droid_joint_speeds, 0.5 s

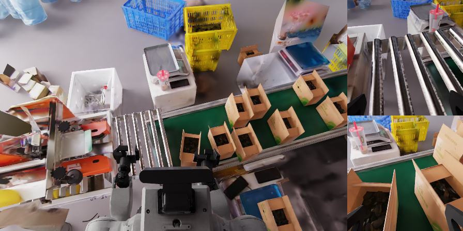R joints 31 -11 14 127 -11 -23 -25, 429 -170 241, 93 -8 -36, -9 -100 -1, 89. L joints -30 4 4 -125 4 26 0, 451 263 244, 93 3 -35, 3 -100 -3, 89. Camera 23 3 1418, 47 0 -88, -1 -100 -1

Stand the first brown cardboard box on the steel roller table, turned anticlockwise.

[0.01, -0.21, 0.41, -0.01, -0.17, 0.11, -0.58, 0.01, 0.00, 0.00, 0.00, 0.00, 0.00, 0.00, 0.00, 0.01]
